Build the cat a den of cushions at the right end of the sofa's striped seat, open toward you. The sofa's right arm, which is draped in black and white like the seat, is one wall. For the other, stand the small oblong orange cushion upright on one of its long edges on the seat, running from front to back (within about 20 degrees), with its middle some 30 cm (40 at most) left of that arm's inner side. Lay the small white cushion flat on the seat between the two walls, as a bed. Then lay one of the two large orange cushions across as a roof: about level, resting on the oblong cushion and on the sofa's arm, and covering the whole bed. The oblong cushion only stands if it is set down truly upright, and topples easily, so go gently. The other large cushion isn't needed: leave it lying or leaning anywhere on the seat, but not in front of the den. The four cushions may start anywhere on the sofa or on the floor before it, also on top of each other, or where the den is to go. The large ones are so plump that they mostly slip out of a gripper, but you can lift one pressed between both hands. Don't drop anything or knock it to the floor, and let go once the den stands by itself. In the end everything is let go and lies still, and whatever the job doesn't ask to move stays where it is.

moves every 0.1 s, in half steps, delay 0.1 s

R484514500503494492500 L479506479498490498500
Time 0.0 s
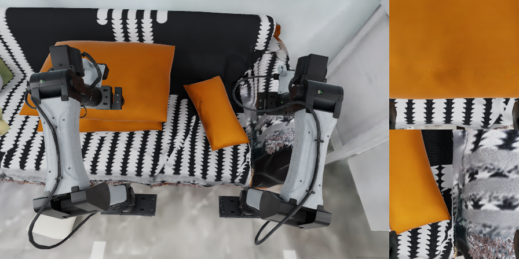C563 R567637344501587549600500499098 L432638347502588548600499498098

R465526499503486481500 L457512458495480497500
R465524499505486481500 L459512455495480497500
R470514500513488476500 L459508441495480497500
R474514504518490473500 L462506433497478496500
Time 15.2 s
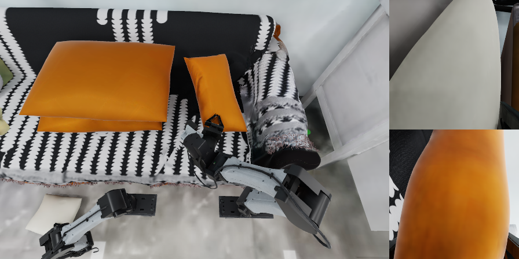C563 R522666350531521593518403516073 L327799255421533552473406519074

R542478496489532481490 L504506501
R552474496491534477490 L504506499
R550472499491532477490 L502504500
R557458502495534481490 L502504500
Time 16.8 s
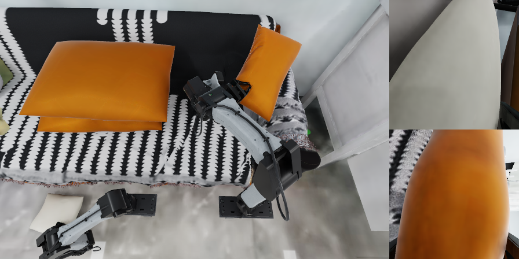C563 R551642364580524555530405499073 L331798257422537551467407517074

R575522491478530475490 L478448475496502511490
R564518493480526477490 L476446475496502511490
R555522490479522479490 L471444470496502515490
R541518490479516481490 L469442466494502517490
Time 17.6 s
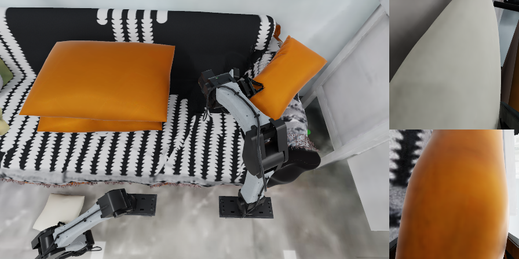C563 R563650369590525537529404495073 L334797256424540551462409516073

R517508481475506483490 L459440468493504521490
R516512484473506484490 L459438468493504521490
R518516483471506484490 L459440468493504523490
R517518479469504484490 L459438468493504523490
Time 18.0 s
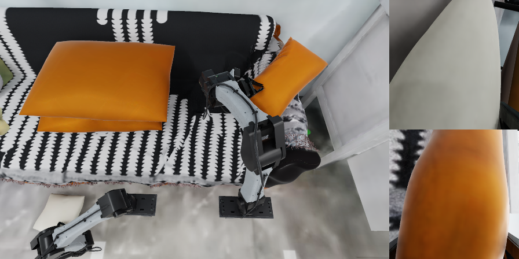C563 R563652370590526535530405494073 L334796256425541551462409516073

R519516479471504484490 L457438468493504523490
R517514477472504486490 L457438468493504523490
R517514477472504486490 L457440468493504523490
R517512477472504486490 L457440468493504523490
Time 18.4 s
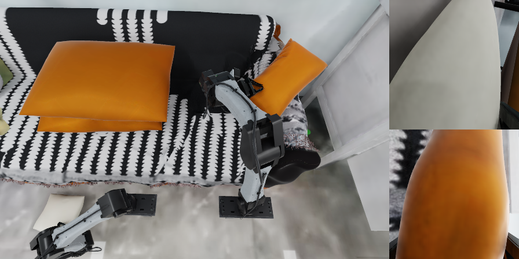C563 R564653371590526534530405494072 L334796256425541551461409516073

R515512476472504486490 L457440468493504523490
R515512476472502486490 L460444474495504523490
R515512476472502486490 L472458486497506519490
R514510474472502486490 L484474498498506514490
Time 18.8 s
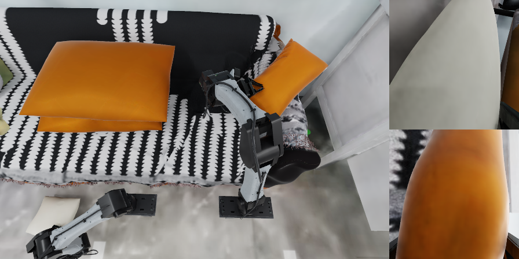C563 R564653371591526534529405494072 L330790252422537550468407519073

R514510474472502486490 L494488503501504508490
R515508476474502488490 L496496503
R513504476476502491490
R509504478481500495490
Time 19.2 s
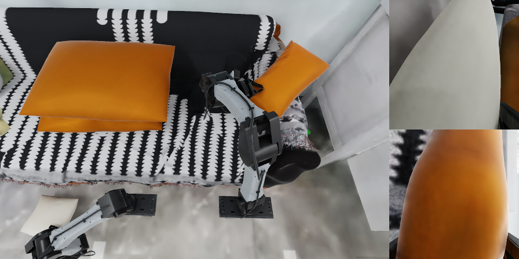C563 R565654370592524532526403498072 L329788252421534552472406519073

R506504483483500496490 L505506503
R502504488488500498490 L507508505
R501502492492500499490 L507510505
R499502496 L507510505
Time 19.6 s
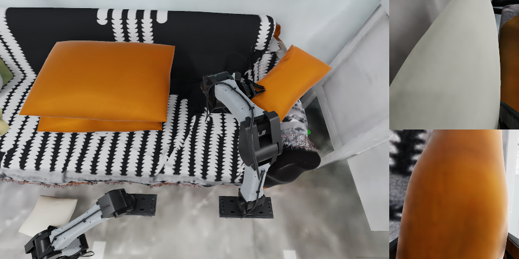C563 R566654368593524529523403505072 L328787252421533551473406520072

L507508503
L507508503
L507508503
L507508503
L507508503
R498500500500498500527 L503482492
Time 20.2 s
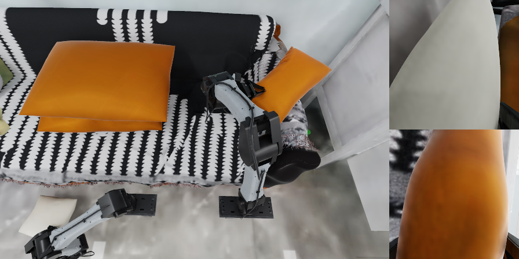C563 R566654368593524529524403505072 L328787252421533551472406519072

R498498500500498500527 L501454478502498500490
R498498502502498500522 L498442470
R496496503 L477410457501496506490
R496496503 L464388451499498510490
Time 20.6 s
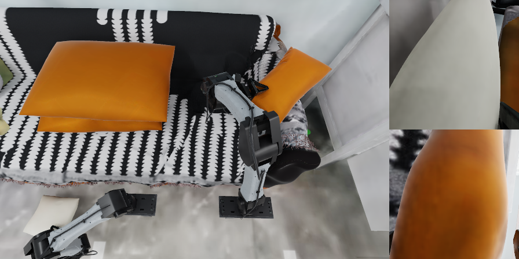C563 R566655367593524529523403507098 L331785250421535550469406516072

R496496503 L467380454501500510490
R498494502 L477408467503502508490
R490494499504494501500 L484414474507502505490
R481494497504490499500 L493416483508502501490
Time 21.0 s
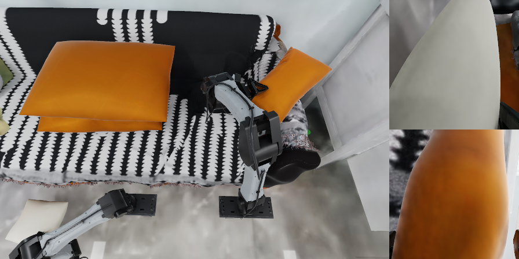C563 R566655368592524529523403507098 L327770244419531549474405517072

R477492493504484499500 L496404484510502501490
R475486496504486501500 L489412483507502503490
R467484497507482503500 L483404482505502505490
R461486498507478503500 L488402488507504503490
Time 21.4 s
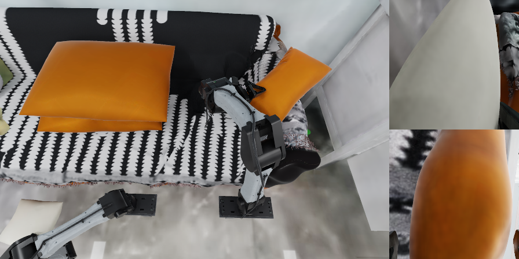C563 R563655366590524535522403509098 L326760243419529550474404514072

R452492493504472501500 L493394493510504503490
R461490498506478501500 L493412491508504503490
R458488500508476503500 L493410493507504503490
R454490501508474503500 L496408501508504501490
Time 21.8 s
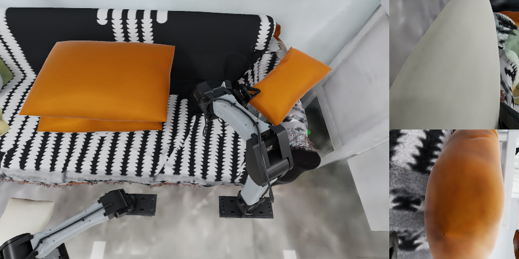C563 R557655364585524546521403512098 L325747242419526552477403512072

R443492494507468503500 L501396506510504499490
R452486501509474505500 L496410503506504501490
R462486502516482510500 L495408507507506503490
R468490501522486513500 L500410514508506501490
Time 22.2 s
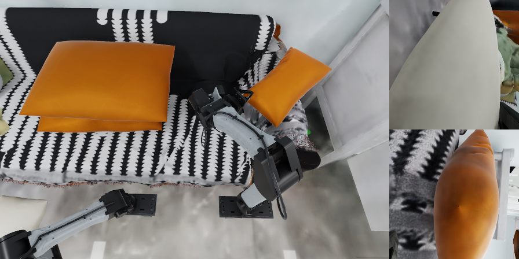C563 R551655362578523557518403514098 L324735242419524553478403510071

R467496493527488516500 L506404525510508499490
R471492496525490517500 L501418520506506501490
R479486497529496520500 L499412522504508501490
R487486496533500521500 L503412532506508501490
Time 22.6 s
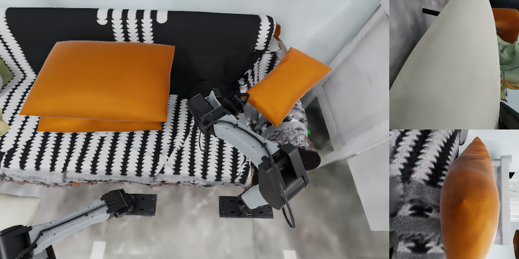C563 R548656360574522563522403508098 L325724243419522555479403507071

R489490492538502525500 L508404541508510499490
R489490494533502521500 L503418534506508501490
R489490494536502525500 L503418536506508501490
R491490493536502527500 L508420541506508499490
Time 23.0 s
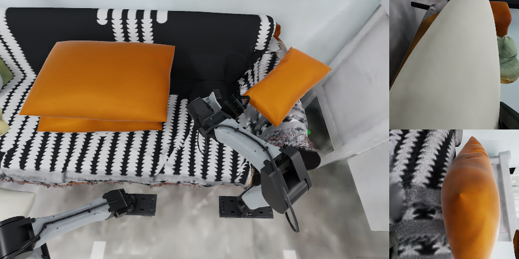C563 R547656358573520565528404498098 L325712248420519557481402506071

R492490489539502529500 L513412549508510497490
R491488493534502525500 L508422539504508499490
R491488493534500527500 L508420541504508501490
R491490493537500529500 L513426545506508497490
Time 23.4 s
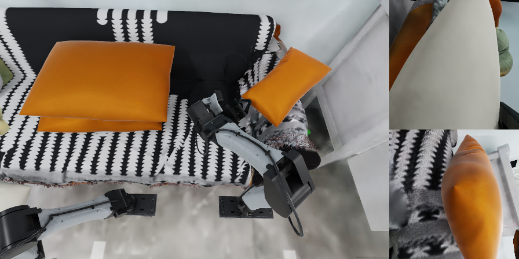C563 R547656356572518566536408486098 L326701253422517560482402506071

R493492491539500531500 L518420554508510497490
R491488495532502528500 L513432545506508497490
R489490496533500530500 L513430545504508499490
R491492495533500532500 L517432548506508497490
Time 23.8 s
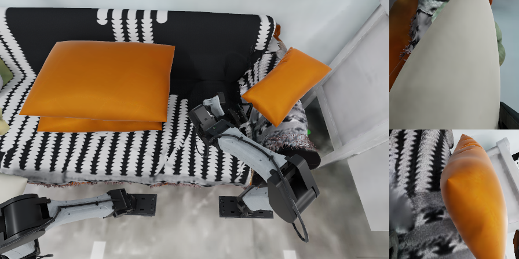C563 R548656355571517568544414476098 L327691259424516564483402505071

R493492491535500533500 L521424558506508497490
R491492495530500528500 L515434546504506497490
R489492496531500530500 L515434546504506499490
R491496495531500532500 L517436548506506497490
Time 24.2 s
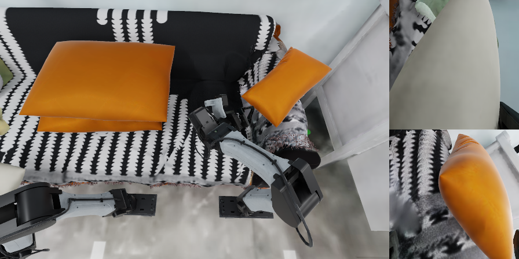C563 R548656353570517570552421467098 L329680266427514567485401504071

R493496491534498536500 L520430556505506495490
R493494495529498530500 L517440546
R491494495527498532500 L517440546502502500490
R490494497527498534500 L519444546504502497490
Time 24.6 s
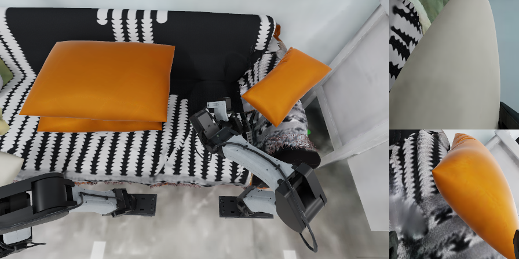C563 R549656351568516571559431459098 L331670274431512571487401504071

R489498496530496538500 L522440553505502495490
R490500497525496533500 L516448542
R490502499523496535500 L518446542502498498490
R486502502524494537500 L519448544503498495490
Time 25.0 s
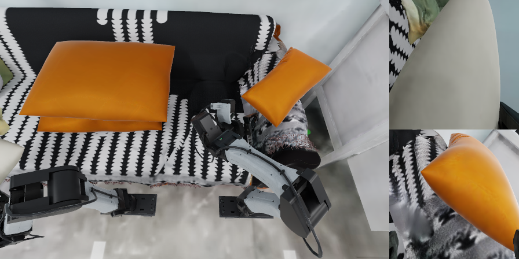C563 R550655349567516572566442451098 L334661282434510574488401502071

R488504500526494541500 L522442553503500495490
R486504500521494535500 L518454542
R484502502524494537500 L520454542502498498490
R484504502524492537500 L521452545502498498490
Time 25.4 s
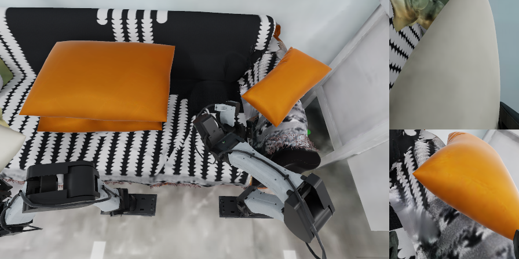C563 R550655348566517573571454447098 L338654290438508578489401502071

R488504500524492541500 L525444557502500500490
R486502504521492535500 L521452543
R485500506522494537500 L520452542500496502490
R487504506522494539500 L523452545502496500490
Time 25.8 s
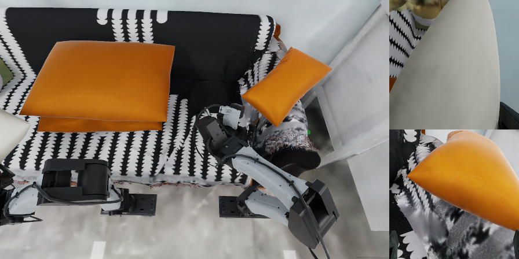C563 R551656346563518575576468444098 L342647299441507581489401501071

R488502504524494541500 L528444556502498500490
R488502504521494535500 L522450541
R491500505522494537500 L524450539501496504490
R491500507522494539500 L523448543501496504490
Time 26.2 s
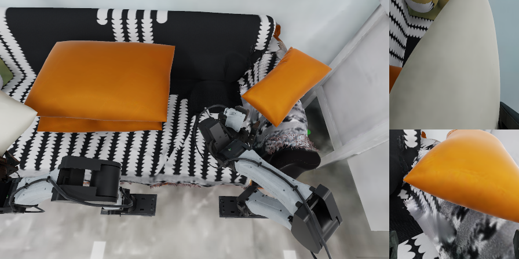C563 R552656345561519577579482442098 L347642308445507583489401501071

R493500507524494541500 L530440556499498506490
R489498508521494535500 L524442543499496508490
R491498509521494535500 L526438539499496508490
R493498509522494537500 L526438543501494508490
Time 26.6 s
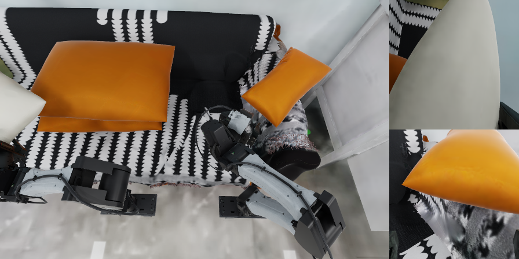C563 R552656345558519579581496441098 L352638317449507586489401502071

R497498508524496541500 L536436555501498508490
R495496509521496535500 L528440540501496510490
R494496511521494535500 L528440536501494510490
R496498511522494537500 L530440538501494510490
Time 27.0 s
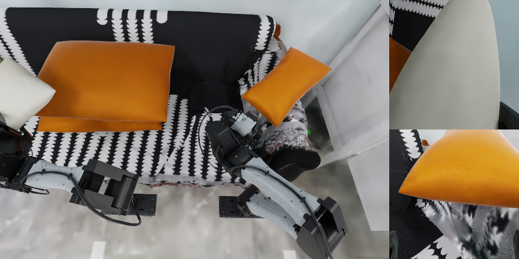C563 R554657344556519580580510441098 L358634327454507588490401502070

R497496508524494541500 L542436552502496512490
R494494511521494535500 L534438536502494512490
R492494511522494537500 L533438532502492514490
R494496513522494537500 L533440534502492512490
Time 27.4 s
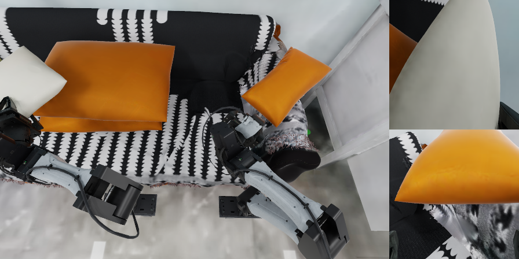C563 R555657344555520581578525442098 L366630336459507591491400503070

R497496510524494541500 L543440546502496514490
R496494511521492535500 L535442533502496514490
R494492511521492535500 L535440529504494516490
R494492513524492537500 L539438531504492516490
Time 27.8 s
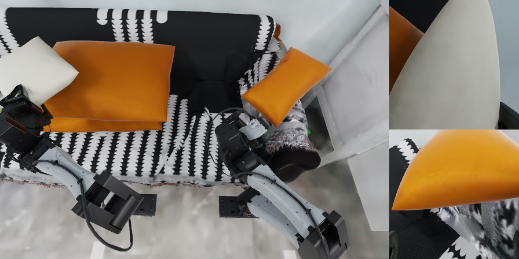C563 R557657343553520582573539444098 L373628345463507593491400505070

R496492513526492539500 L551434541504494516490
R492492513521492533500 L540436526505494518490
R492488513523492535500 L535436521507492517490
R492488513526490537500 L540438524505492518490
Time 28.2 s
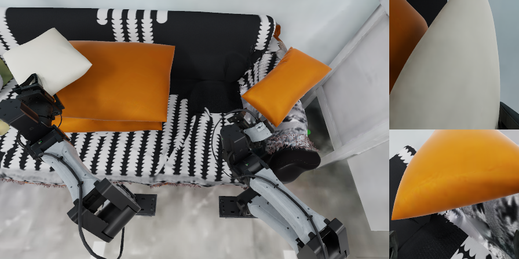C563 R559657343552519583567551446098 L382626354468508595493400506070

R497488510528492538500 L552436535505494518490
R492488511523490533500 L540436522507494519490
R490486514525490533500 L533438519507492519490
R492486513525490535500 L536442523507490517490
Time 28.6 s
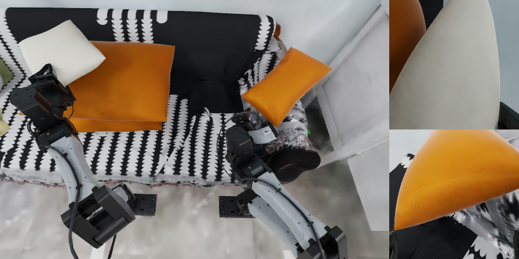C563 R561657343550518585560563451098 L391623361473508596495400507070

R496488513528490538500 L549440533507494517490
R492484513525490533500 L536444525506494515490
R490484514525488533500 L530452524506490515490
R490484512527488534500 L531458532504490514490
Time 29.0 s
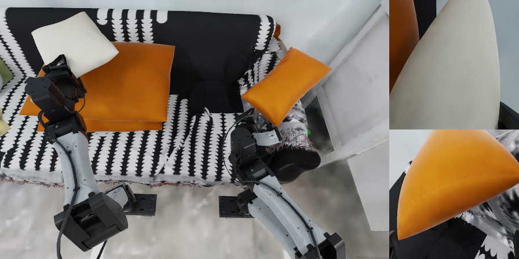C563 R563658342549517586552573456098 L402619368478506597499400506070

R494484511530490538500 L547460542502492514490
R490482512527488532500 L533458530504492514490
R490480512527488532500 L528458524506490513490
R492478511529488532500 L532458526506490513490
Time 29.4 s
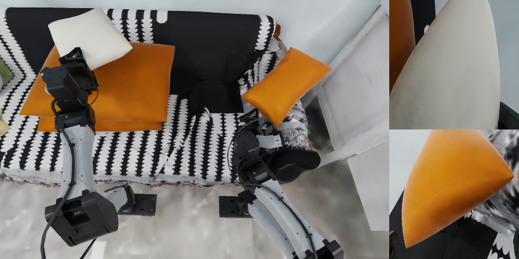C563 R565657342547514587542583463098 L412619375482507598501400508070

R493480509532488536500 L546456536506492513490
R490482512527488530500 L534458527506494511490
R487478510529488530500 L532460526506492511490
R489476510531488532500 L536460527506490513490
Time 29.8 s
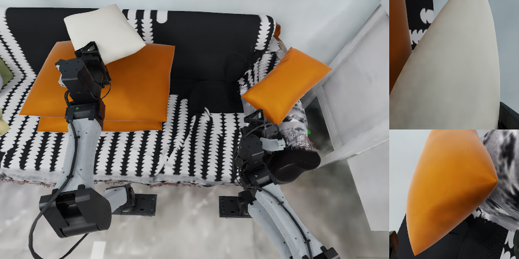C563 R567658341546512588532590471098 L421619381486508599503400509070

R493476509534488536500 L552462535506492513490
R491476509529488530500 L538464525508492511490
R489476510529486530500 L533466521508490511490
R489474510531486530500 L536462523510490511490
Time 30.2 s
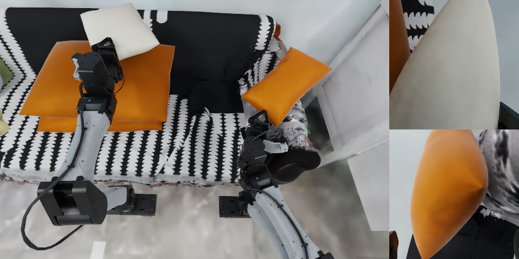C563 R568658341546510588521595479098 L432620387489511599506401511070

R491474507531488532500 L548456527512492512490
R487474510528486526500 L540456522512494510490
R485472510526486523500 L529456516514492510490
R487474510525486521500 L520452511515488508490
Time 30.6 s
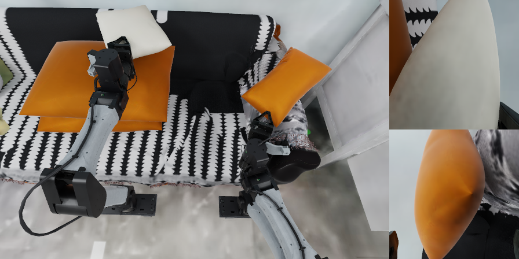C563 R570658340546507589511598486098 L442622392493513599509401514070

R487474508523486519500 L520450509517490508490
R487474508523486517500 L520448509517490508490
R485472508520486515500 L509448509517490508490
R483474511518488514500 L505446507517490506490
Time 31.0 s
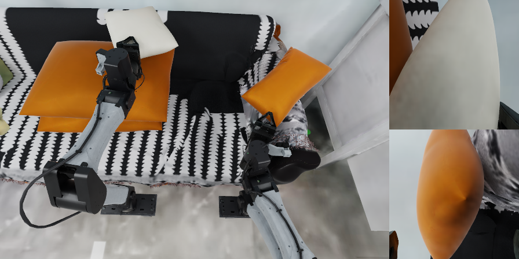C563 R570658340545506589506599491098 L448623393494513599511402514070

R483472511518488512500 L503446506517490506490
R483474511518488510500 L503446506517490506490
R483474509518488510500 L505448505517490506490
R485476508518488510500 L505450505515490506490
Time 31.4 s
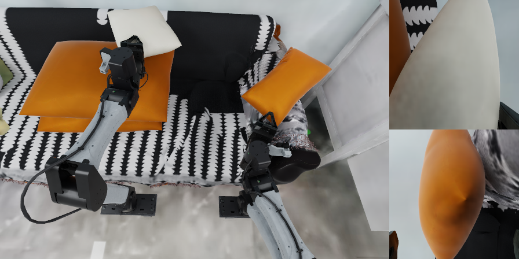C563 R570658340545504589503600494098 L451623394494513599512402513070

R487478508513488508500 L501450504515490506490
R491482505511492506500 L494448501515490504490
R494488503507494503500 L490448499517490504490
R496494501 L488450500515490504490
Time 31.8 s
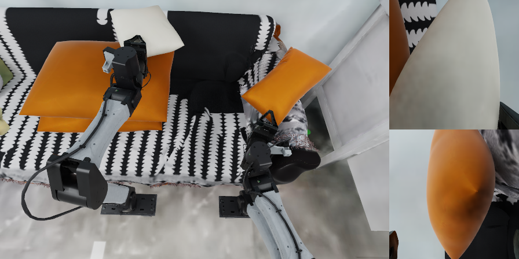C563 R569655341541501591499600499098 L452623395494513599512402513070

L488450500515490504490
L488450500515490504490
L490456499515492504490
R502504500 L494472499510494503490
